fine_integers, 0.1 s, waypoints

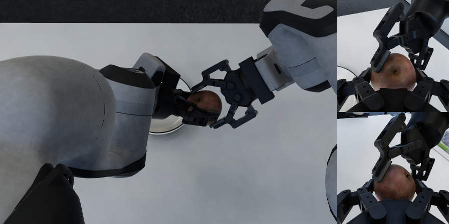R 525 -39 152, -28 77 -58, 72 56 41, 76. L 527 -35 153, 28 -77 -58, -72 -57 40, 80. Camera 81 3 962, 47 4 -88, 9 -100 0
52526,-3917,15184,-8155,-22160,-9397,7562,52714,-3549,15296,21599,-7923,7646,7973

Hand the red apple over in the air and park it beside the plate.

52523,-3812,15189,-8199,-22126,-9400,3564,52522,-3467,15319,21599,-7952,7622,8498
